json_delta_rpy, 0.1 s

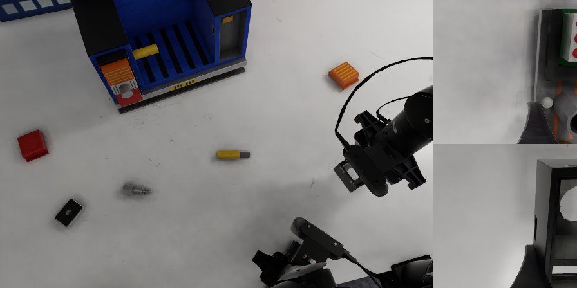R 217 -255 88, -1 -1 -100, 96 28 -1, 52. L 65 -58 29, 8 -7 -99, -75 -66 -1, 40. Camera 91 66 683, 36 -9 -93, -24 -97 0

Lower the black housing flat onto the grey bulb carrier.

{"right": {"grip": 0.40}, "left": {"position": {"x": -0.4, "y": -0.2, "z": 0.1}, "grip": 0.39}}
